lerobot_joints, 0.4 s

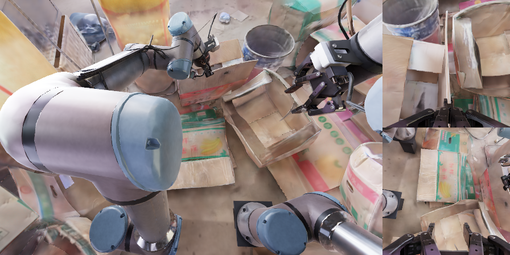R joints -72 -59 -103 -98 97 102, 316 -257 600, 12 16 -98, 98 12 14, 53. L joints -98 -113 -94 -47 67 -113, 644 -73 362, 20 -41 -89, -96 -25 -10, 1. Camera 75 0 941, 43 2 -90, 2 -100 -2
{"right_j1.pos": -72.2, "right_j2.pos": -59.3, "right_j3.pos": -103.2, "right_j4.pos": -97.8, "right_j5.pos": 96.7, "right_j6.pos": 101.6, "right_grip.pos": 60, "left_j1.pos": -97.7, "left_j2.pos": -113.5, "left_j3.pos": -93.9, "left_j4.pos": -46.7, "left_j5.pos": 67.3, "left_j6.pos": -113.2, "left_grip.pos": 1}

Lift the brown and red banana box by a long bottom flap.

{"right_j1.pos": -72.2, "right_j2.pos": -59.3, "right_j3.pos": -103.2, "right_j4.pos": -97.8, "right_j5.pos": 96.7, "right_j6.pos": 101.6, "right_grip.pos": 60, "left_j1.pos": -101.2, "left_j2.pos": -113.2, "left_j3.pos": -88.8, "left_j4.pos": -46.6, "left_j5.pos": 72.5, "left_j6.pos": -129.1, "left_grip.pos": 0}
